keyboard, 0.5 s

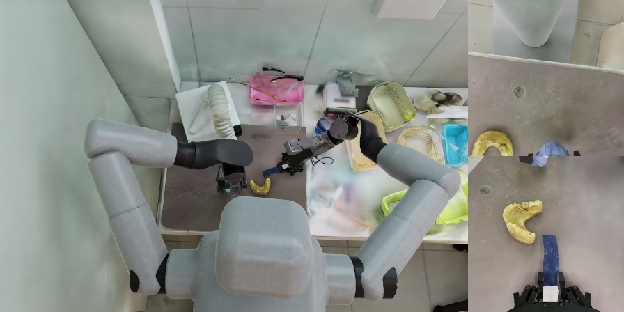R 161 1188 403, -68 70 -23, -32 0 95, 19. L -16 1127 310, -4 100 -1, -99 -4 -13, 56. Camera 1202, -1 94 35, 100 1 0

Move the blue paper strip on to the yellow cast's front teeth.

R> a8 r42 s12 i1 e2 j1 x4 L> x41
